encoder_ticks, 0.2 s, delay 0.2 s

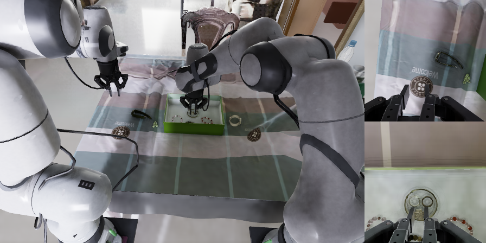R joints 23 42 4 -96 -4 137 28, 609 1 28, 0 0 -100, 0 -100 0, 18. L joints -4 6 9 -127 -1 132 -6, 538 345 179, 0 0 -100, 16 -99 0, 30. Camera -214 24 800, 70 2 -72, 6 -100 2
2308,2526,2097,960,2003,3611,2370,18,2000,2120,2145,605,2040,3555,1983,30

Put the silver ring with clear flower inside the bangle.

2304,2523,2100,958,2005,3607,2369,60,2000,2120,2145,605,2040,3555,1983,30
